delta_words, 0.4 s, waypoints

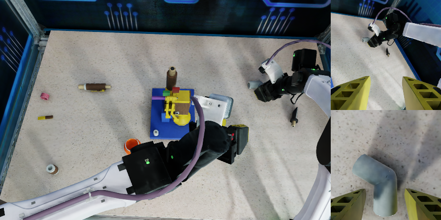R 362 808 468, -29 87 41, 81 -1 59, 50. L 151 530 209, 68 44 59, 73 -50 -47, 41. Camera 826, 1 90 43, 100 -1 0

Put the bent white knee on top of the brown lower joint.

R right 0 tipaway 0 close 42 L right 0 tipaway 0 open 1
